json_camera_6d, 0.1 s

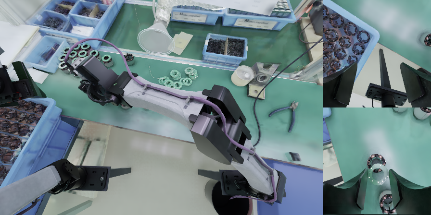R -243 -59 544, -67 -12 73, 50 -80 33, 42. L -432 -31 430, -14 -8 99, 95 -29 11, 84. Camera 556, -2 -39 -92
{"right": {"position": [-0.243, -0.059, 0.544], "rotation": [-0.542, -0.588, -0.601, 0.502, -0.800, 0.330], "gripper": 0.042}, "left": {"position": [-0.432, -0.031, 0.430], "rotation": [-0.280, -0.953, -0.114, 0.950, -0.292, 0.107], "gripper": 0.084}}

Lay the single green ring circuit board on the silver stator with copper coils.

{"right": {"position": [-0.242, -0.060, 0.544], "rotation": [-0.539, -0.589, -0.602, 0.505, -0.798, 0.329], "gripper": 0.030}, "left": {"position": [-0.432, -0.031, 0.430], "rotation": [-0.280, -0.953, -0.114, 0.950, -0.292, 0.107], "gripper": 0.085}}
